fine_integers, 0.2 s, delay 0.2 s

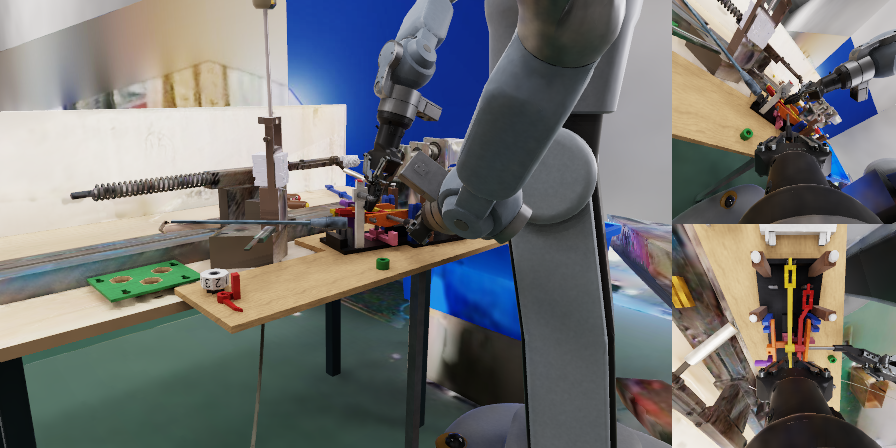R 326 6 82, 18 28 -94, -82 58 2, 9. L 210 64 80, 53 -77 -35, -40 -59 70, 15. Camera -71 926 307, 44 -86 -25, -89 -45 0
32601,610,8232,-13024,25215,2508,876,21000,6365,7969,20316,-1288,8623,1495

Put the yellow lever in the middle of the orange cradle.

32601,610,8232,-13017,25211,2509,0,22060,5594,7846,20310,-1276,8615,0
